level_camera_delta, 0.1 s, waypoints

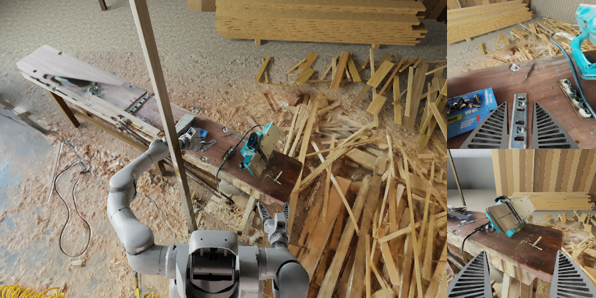R 253 1194 487, 4 39 92, 100 0 -4, 119. L -76 1293 910, 54 65 53, 70 0 -71, 43. Camera 1346, 1 83 55, 100 -2 0

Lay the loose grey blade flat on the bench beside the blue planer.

L499502499500500501501
